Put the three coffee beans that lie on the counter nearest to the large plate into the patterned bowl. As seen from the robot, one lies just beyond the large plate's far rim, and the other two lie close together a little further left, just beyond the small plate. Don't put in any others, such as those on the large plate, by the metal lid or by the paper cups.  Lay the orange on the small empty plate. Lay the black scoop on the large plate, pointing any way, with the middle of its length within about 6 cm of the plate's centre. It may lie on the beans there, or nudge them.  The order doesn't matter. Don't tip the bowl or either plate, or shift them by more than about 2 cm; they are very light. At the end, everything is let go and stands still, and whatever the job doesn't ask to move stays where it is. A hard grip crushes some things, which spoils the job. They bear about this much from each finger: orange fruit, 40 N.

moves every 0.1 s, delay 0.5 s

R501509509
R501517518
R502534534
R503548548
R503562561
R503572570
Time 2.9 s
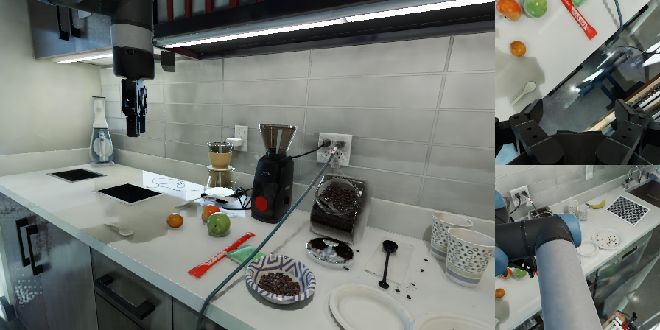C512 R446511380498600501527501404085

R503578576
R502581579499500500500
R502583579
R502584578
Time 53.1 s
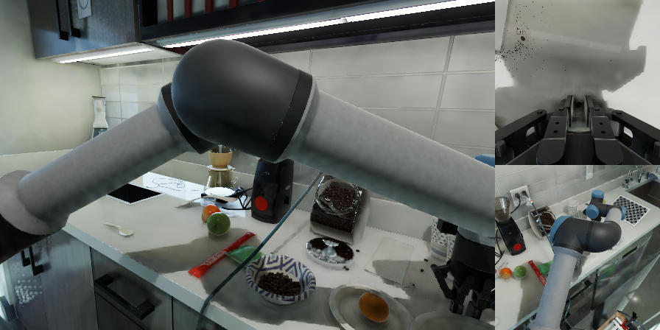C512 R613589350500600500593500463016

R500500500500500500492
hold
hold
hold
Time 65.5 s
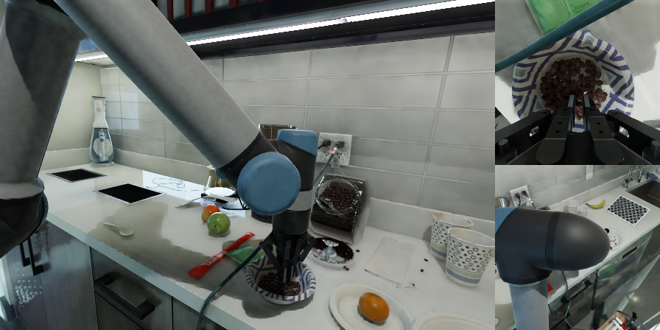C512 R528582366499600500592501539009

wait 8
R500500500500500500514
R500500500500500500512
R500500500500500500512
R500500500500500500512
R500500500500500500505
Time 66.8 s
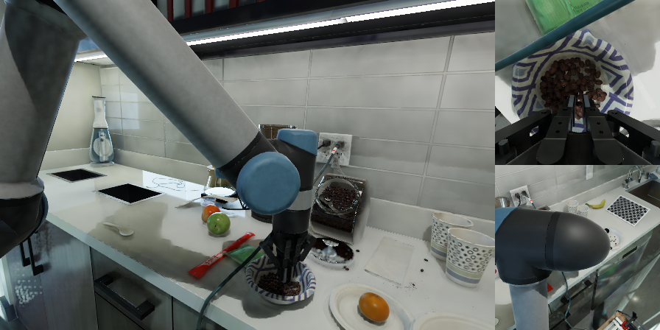C512 R528582366499600500592501539009

hold
hold
hold
hold
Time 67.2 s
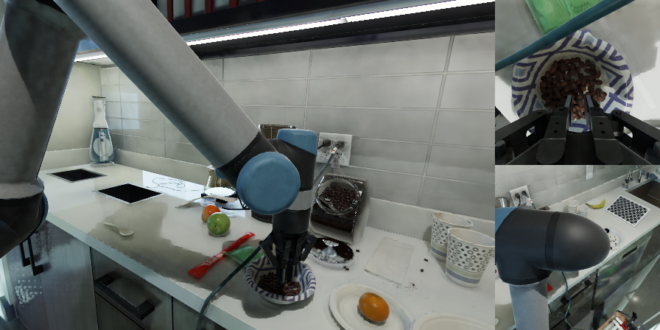C512 R528582366499600500592501539018

hold
hold
hold
R500491500
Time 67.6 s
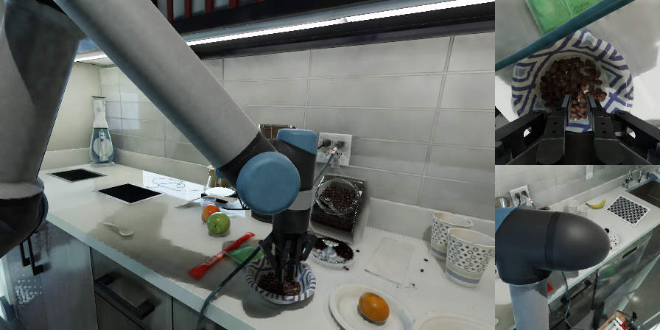C512 R528582366499600500592501539020

R500482500
R500465500500500500540
R500452500500500500540
R500443500500500500540
R500438500500500500540
R500442500500500500540
R499446500500500500538
R499456500500500500525
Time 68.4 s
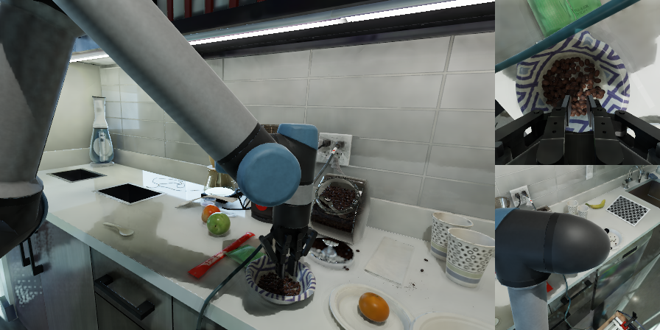C512 R528578366499600500592501539020

R499464500500500500525
R500475500500500500515
R500484500
R500491500
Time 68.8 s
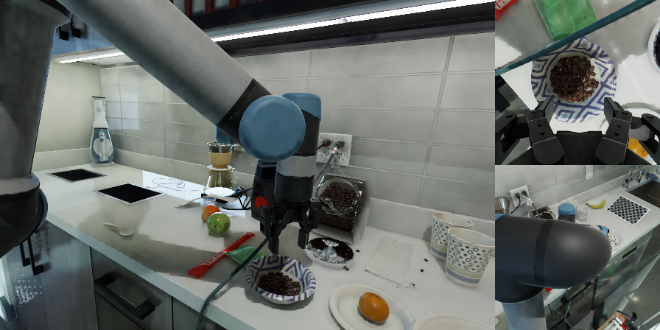C512 R528564366500600500592501539060

R500496500
hold
hold
hold
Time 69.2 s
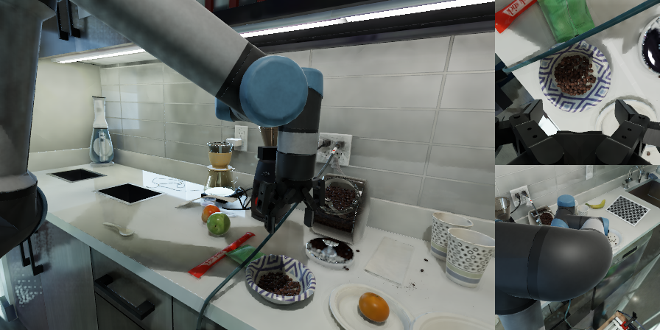C512 R528555366500600500592500539085

hold
hold
hold
hold
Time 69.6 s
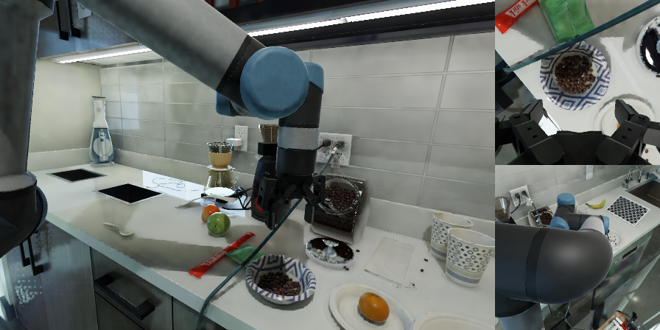C512 R528553366500600500592500539085

hold
hold
hold
hold
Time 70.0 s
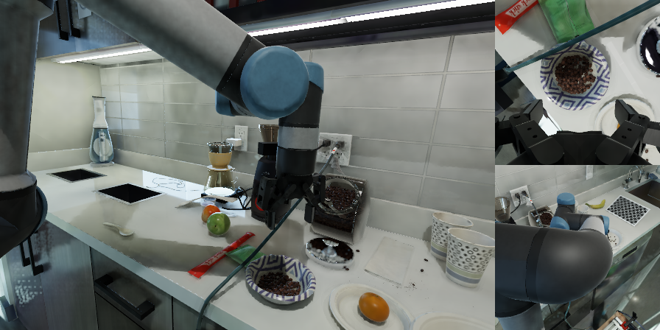C512 R528553366500600500592501539085

hold
hold
hold
hold
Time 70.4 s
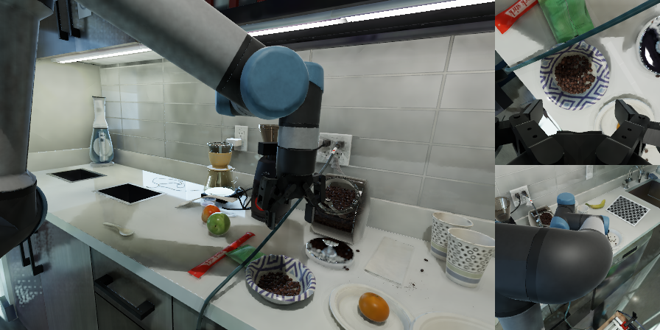C512 R528553366500600500592500539085

done
